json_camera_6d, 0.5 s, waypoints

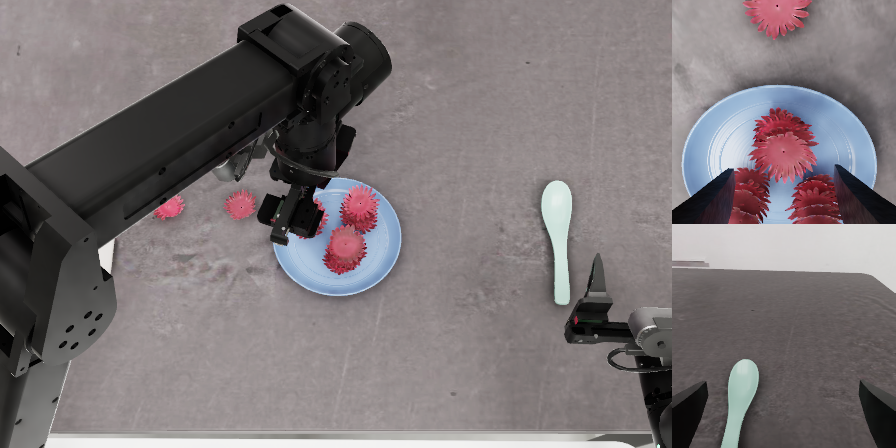R 306 43 667, 6 -79 61, 100 4 -4, 88. L -26 -24 738, 1 44 90, 33 -85 41, 56. Camera 730, 2 -42 -91
{"right": {"position": [0.306, 0.043, 0.667], "rotation": [-0.008, -0.608, -0.794, 0.998, 0.044, -0.043], "gripper": 0.088}, "left": {"position": [-0.026, -0.024, 0.738], "rotation": [-0.942, -0.297, 0.153, 0.334, -0.849, 0.409], "gripper": 0.056}}

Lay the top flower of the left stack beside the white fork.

{"right": {"position": [0.306, 0.043, 0.667], "rotation": [-0.008, -0.608, -0.794, 0.998, 0.044, -0.043], "gripper": 0.088}, "left": {"position": [-0.031, -0.017, 0.755], "rotation": [-0.946, -0.289, 0.143, 0.323, -0.853, 0.410], "gripper": 0.031}}
